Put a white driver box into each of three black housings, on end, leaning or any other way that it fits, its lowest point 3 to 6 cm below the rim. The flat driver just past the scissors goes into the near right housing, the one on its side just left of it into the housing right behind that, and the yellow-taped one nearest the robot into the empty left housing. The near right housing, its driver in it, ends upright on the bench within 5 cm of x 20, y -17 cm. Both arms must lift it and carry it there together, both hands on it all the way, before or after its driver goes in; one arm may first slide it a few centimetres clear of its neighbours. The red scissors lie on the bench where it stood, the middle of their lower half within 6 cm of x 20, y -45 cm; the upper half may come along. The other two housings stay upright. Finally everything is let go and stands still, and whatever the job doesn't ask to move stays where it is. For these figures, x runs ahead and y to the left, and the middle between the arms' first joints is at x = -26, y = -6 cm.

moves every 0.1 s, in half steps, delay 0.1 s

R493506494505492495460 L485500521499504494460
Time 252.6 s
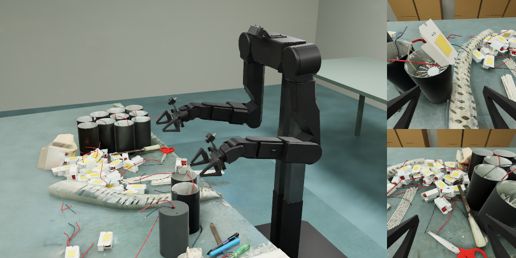C521 R460691740413536467464498593099e567689794 L502693629413536466464501593099e617689663

R486512489509486488460 L468500542499506487460
R471510491511484488470 L448490560501510488467
R468508489513482489491 L439486570503512488487
R477514491510486490500 L453488553500508490500
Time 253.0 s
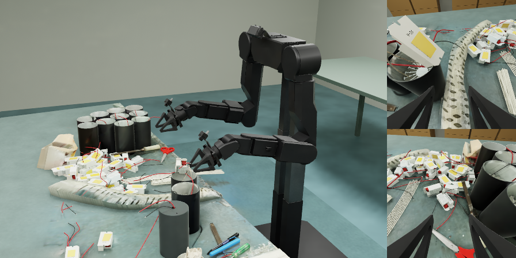C521 R458693738420546461455495589054e562688796 L497693636417545468467506594052e612690664

R477514493510486490500 L453496553503508488500
R478520487512482484500 L450504557502510484500
R473512492510486490500 L451498555501510488500
R471512493510488490500 L448504550501510486500
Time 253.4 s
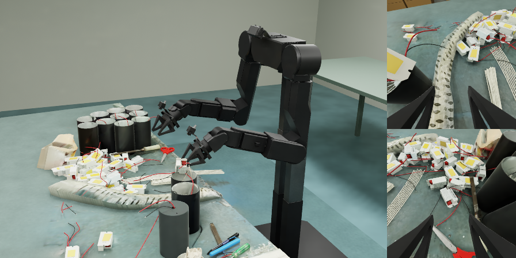C521 R454696736429556457444493582054e552686799 L489692646420553472473510596052e601690666

R478522489511484486500 L442518547500510482500e432490483
R475516492510486490500 L443514543499510485500e437488480
R471520493513484487500 L444522532498514481500
R470532487514480483500 L443538524500514473500
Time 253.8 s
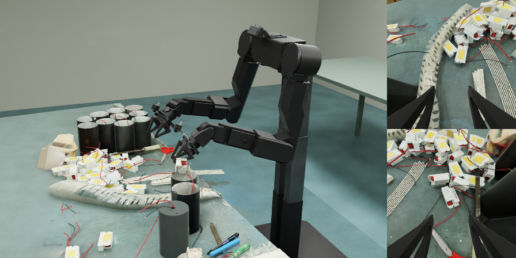C521 R451700733442567453432493573054e541682800 L478695654426564477481513597052e588688664

R470520495510490490500 L455526517500510484500
R471526500511490488500 L454526514501508486500
R475538492512482484500 L452546514501512478500e439474472
R468528497511488488500 L453540510500510480500e441474468
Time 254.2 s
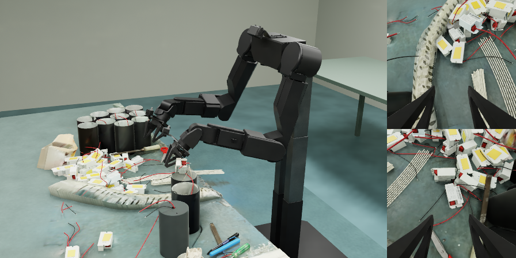C521 R447705730455575452423494563054e531678799 L469702657435573482490514598052e578685660

R467526501511490488500 L453532498496508483500
R476536497511486486500 L461544491498508481500
R474536498511488486500 L461552493499508477500
R481520504506496491500 L474528496501506488500
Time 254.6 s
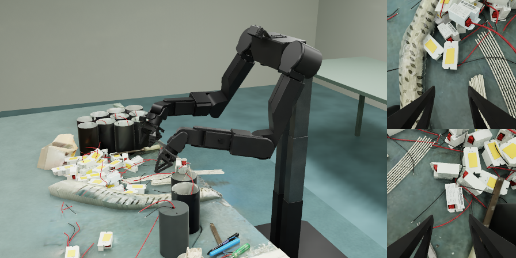C521 R442710728466582454417496555054e522673797 L461708655443580484497518598052e567680657

R485516505506498493500 L480522500500504490500
R487518501506494493500 L482526500500504490500
R482514500504494493500 L477522501500506490500e464472480
R482510500503496495500 L476512505502506492500e465474482
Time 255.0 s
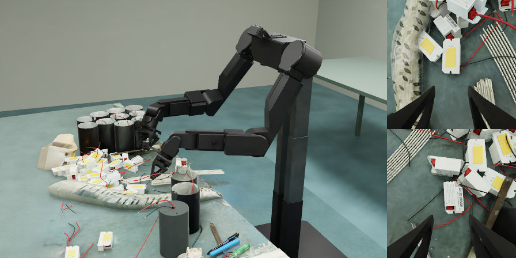C521 R440713728471585456415497552054e517671795 L458712655447584486500517599052e562677655

R487510501503498497500 L482512498495504493500
R491512502503498497500 L490516490498500491500
R492510500503496497500 L491516496499502494500
R488506499503496497500 L487510495501502494500
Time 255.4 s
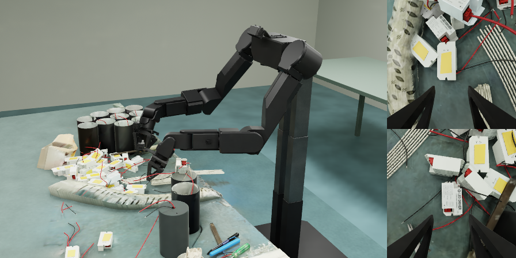C521 R439716728475587457413499549054e513668794 L455715655450586486503518598052e557673653

R488506499503498497500 L486508497501502494500
R490504500 L488502499
R496502499 L492502506e489490493
L496500509
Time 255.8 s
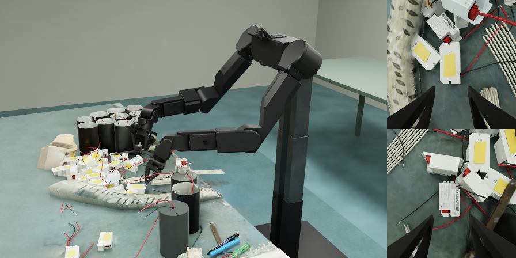C521 R438716728477588458412500548054e511667793 L453716654452587487504517598052e555672652

R497498495
R497498495 L496496499
R497498497 L496496499
R498500500 L496498499
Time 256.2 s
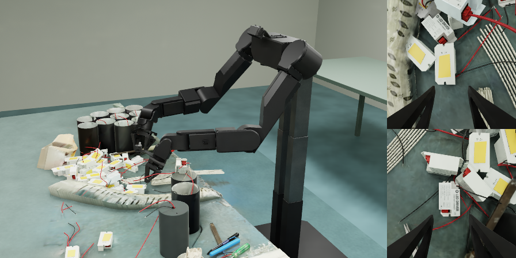C521 R437716728477588458412500548054e511667793 L453716656452587487505517598052e554671652

hold
hold
hold
hold
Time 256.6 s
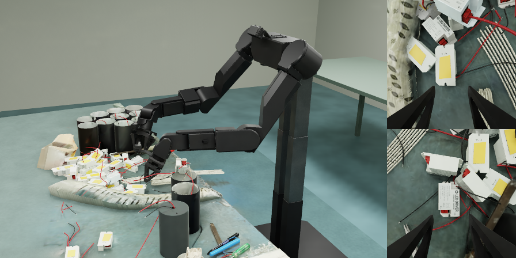C521 R437716728477588458412500548054e511666793 L453716656452587487505517598052e553671652

hold
R497510493 L492506490500496500500
R496518489 L486512480500492500500
R497526485 L486520480498494498500
R500528480 L486524491
R500528480 L487530501
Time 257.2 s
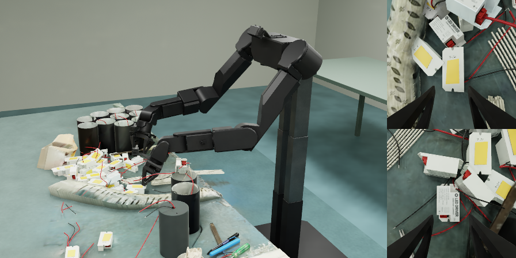C521 R436720726476587457412500548054e509666791 L450719652452587485502518598052e551668651

R498526483 L489530504
R498526483 L489530502
R497526485 L490528500
R503516488 L494516501
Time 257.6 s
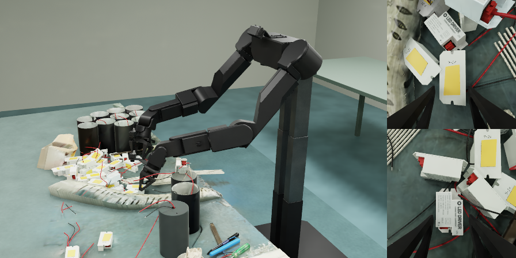C521 R435725723476587457412500548054e508665788 L447725651452587485502518598052e547665652

R503508495 L499506504
R501500494500498500474 L499502506500500500476
R503500497502498500474 L499500506502500500476
R501500496502500500487 L499500506500500500486
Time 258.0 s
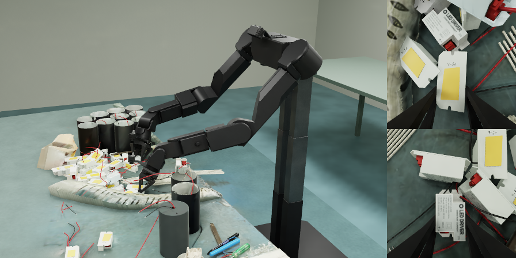C521 R435726723477587457412500548040e507664787 L447725651453587485501518598042e545664652

R501500494500500500490 L499500506500500500486
R503480495500498500462 L505496513500500500460e505504495
R505460495500498500462 L512492521502500500460e513510495
R505440497498500502462 L511460513498506502460
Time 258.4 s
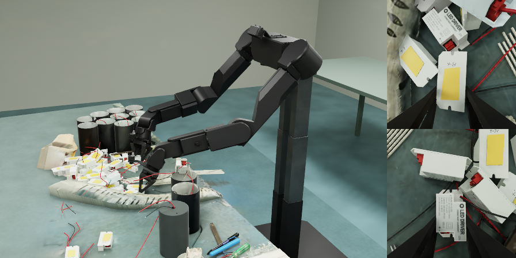C521 R436723723479589460412500547039e507665787 L447724654454587486501517599041e546665652

R504424499 L515436499
R510428510502502498490 L514408474500498502490
R511432523512504494490 L514390466502498500490
R505428524512506494490 L514388456503498495490
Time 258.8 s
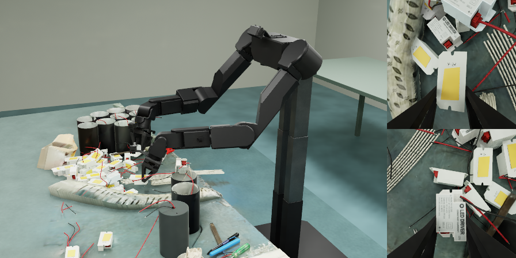C521 R437711722480591463412500548039e508665787 L451713653458590486502517599041e549666649

R503422521510506494490 L516392440505494489490
R501420521510504494490 L512388427503492488490
R494410517509504498490 L509382424503492488490
R489408522511504498490e450432550 L516396422505494487490
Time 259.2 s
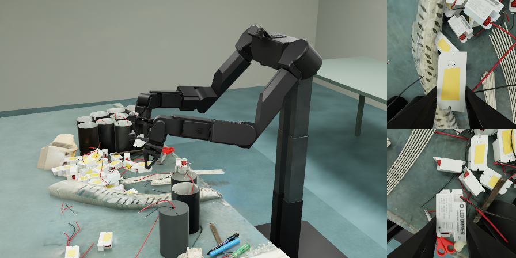C521 R440697727488596476414502552039e505661790 L457692643474596489501512599041e548657638

R491414529511504496490e426378590 L523410415505494485490
R486436562526500502490 L533432397492494482490e502340353
R494450556521500499490 L536446385479496483490e508362393
R507464532513500495490e466410542 L534464423493498484490
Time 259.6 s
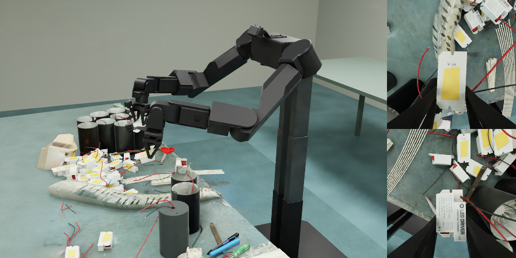C521 R439684733492598483417503556039e496645800 L461678630484599494498506600041e547638620

R503468540517498498490 L532482440498498483490
R496466554515502497490 L534488430500496484490
R498472553512504494490 L539484410499494485490
R498478553512502494490 L542482403499490485490
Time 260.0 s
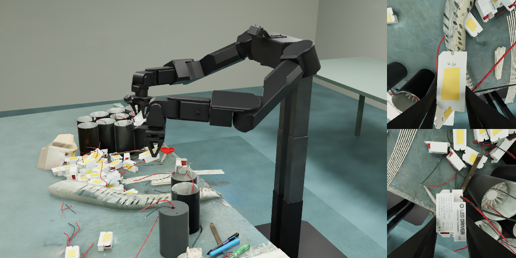C521 R439679740496600492418502557039e491630806 L466674621494600496500504600041e547622612

R498480555512502494490 L540486413500492484490e514432474
R497484557512502494490e496440528 L537486418497494485490
R497486561512504494490 L543486417497492485490
R496486563512506494490 L552496422502492482490
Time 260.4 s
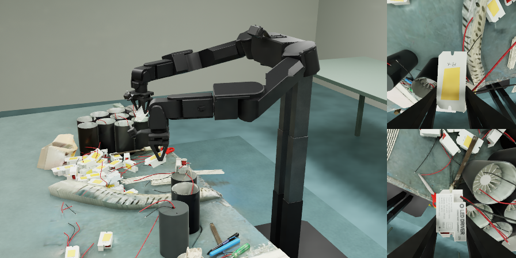C521 R439676749501600500418501557039e489619810 L473671607505600498497502600041e549611607

R497490559510506492490 L554496416498492481490
R494496562512504494490 L559502429497492485490
R490500563511506496490 L568512444499492487490
R493506560508508494490 L571522457503494488490
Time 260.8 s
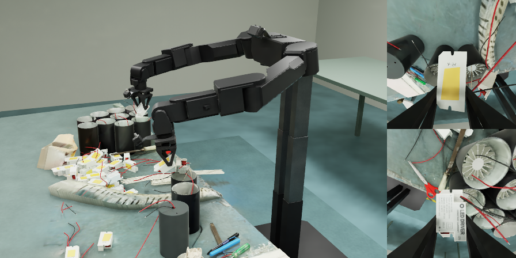C521 R439674759504600508419499558039e489611813 L484672593516599500492501600041e551603605

R494504544505506495490e500468508 L546514476500500492490
R494504536503506497490e499466504 L534512493501502494490
R492504535504504499490 L533512497503500495490e512480492
R495510534505504497490 L535514498e512476492
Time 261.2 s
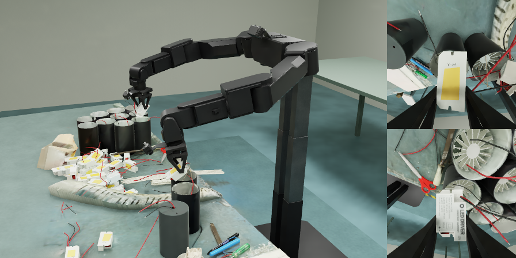C521 R438676764507599510419500559039e489607813 L491675591521598502491500600041e555602602

R497512532503504497490 L537506480495500493490
R498510526e498474500 L531506489
R499510524e497468497 L523508497
R495500530506504499490 L523508499503502497490e502480498
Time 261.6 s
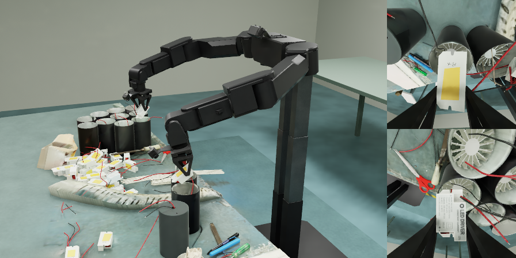C521 R438679767509599512419500559039e488604813 L496676589523597501492501600041e557598601

R495500523 L526510495e498476502
R498504520 L523502487495500495490
R498504520e497476495 L517504498
R500504518e497476495 L514504501
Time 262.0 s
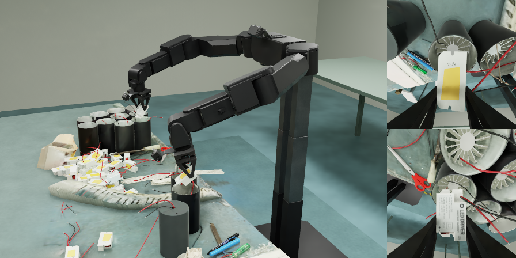C521 R437679768509599511420500560039e488602812 L499677588525597501492501600041e556596602

R495496521506502499490 L513504499e502492498
R498496510 L511502498e500492500
R499498506 L509498496
R499496506 L504498501
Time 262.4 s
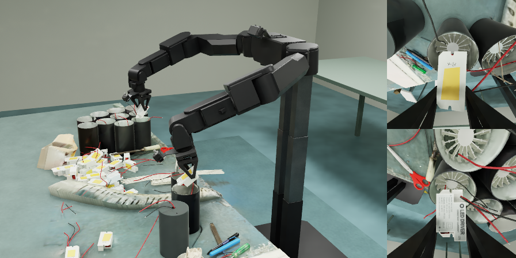C521 R437679770509599513420500560039e487600811 L500678588525597502491501600041e557595602

R499496504 L506500501
R499498504 L504500501
R499498504 L505500497
R499498504 L503500497
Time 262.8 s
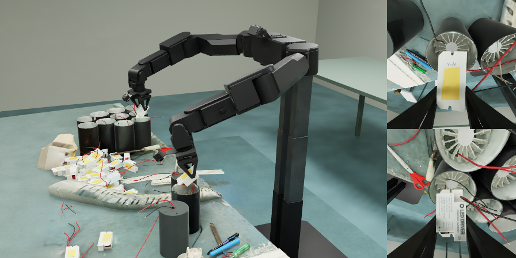C521 R437679770509599513420500560039e487600811 L500678588525597502491500600041e557595602

R499498504
hold
hold
hold
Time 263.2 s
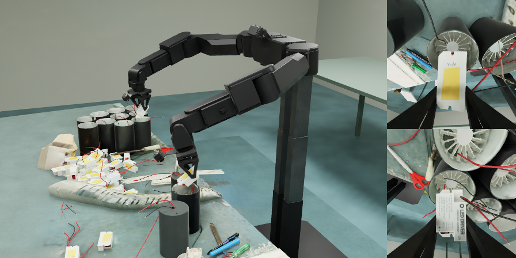C521 R437679771509599513420499560039e487599811 L500678588526597502491501600041e557595602

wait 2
R500520498 L496516501497496493490
R502536498 L493530503494494490490
R506536499 L489530504495496493490
R513542497 L493538513499500494490
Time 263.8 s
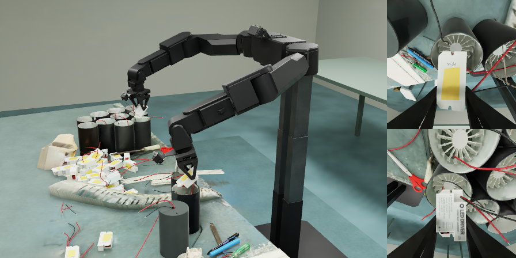C521 R435680771508599511421499562039e487600811 L499679587527596501488503599041e555596603

R512548492e489506475 L497536503
R512548490e486504470 L500534502
R510530494505498497490 L499526504
R499512487 L496522507
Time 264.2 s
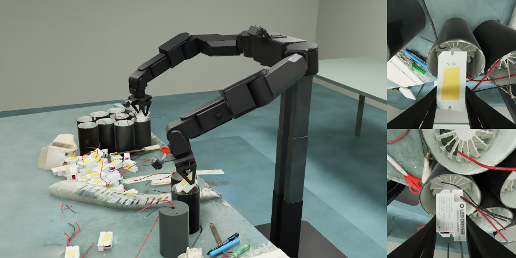C521 R437687772510599513421499562039e486601808 L499684587529596500487503599041e552599605

R499516485 L496524507e480510514
R501520486 L496528509
R505526485 L499526504497502495490
R505528489e489502475 L495524503
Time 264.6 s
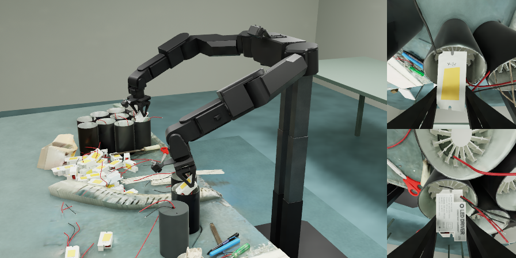C521 R435688771508599512422499563039e486601807 L498686587529596501487503599041e550600606

R508528490e491502475 L499522506
R509518496505496497490 L501518506
R498500489 L499512506
R501500488 L499512506
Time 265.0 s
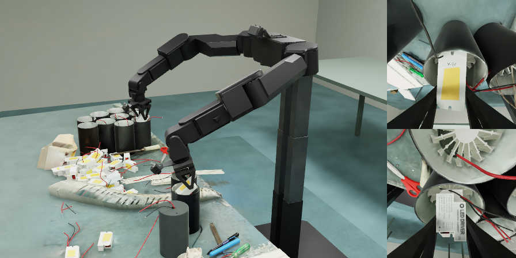C521 R437692772510599513422500563039e485602805 L498687587529596501487503599041e549601607

R501500488 L499512506
R501500488 L498512508
R501500488 L500510508
R500500490 L499504504
R499500496
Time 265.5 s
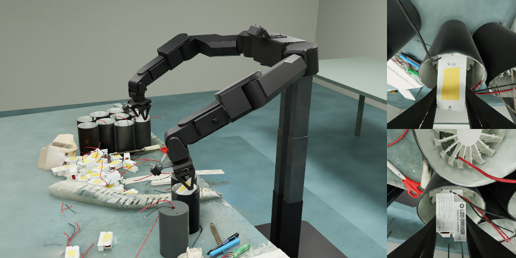C521 R437692771510599513422500562039e485602804 L498689588530595501487503599041e548602607

hold
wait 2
R500500498500498500516 L500500500500500500514
R500500498500498500516 L500500500500500500513
R500498500500500500515 L500498500500500500512
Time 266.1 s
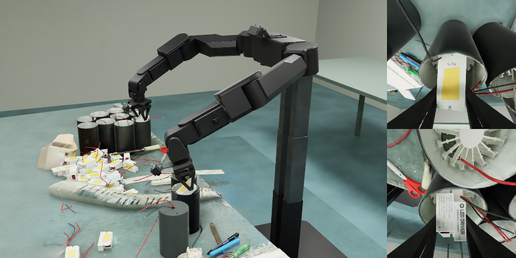C521 R437692770510599513421500561051e484601804 L498689588530595501487503599050e548602607

R500496500 L500496500
R501462496 L502476500501502504500
R504430491 L504458501501504506500
R504432466495510505500 L508432500502506511500
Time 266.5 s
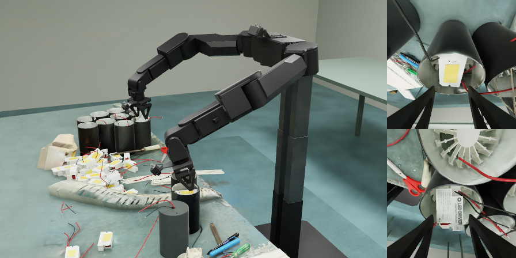C521 R436687770510598514421499562053e485600804 L498688589530595501488503599052e550601606

R507460461492524506500e502468500 L510414492501506513500
R519494453491526502500e496486489 L513416505503508515540
R517504453495528503500 L512422521502510517540
R519510435493528503500 L510442537506514520533
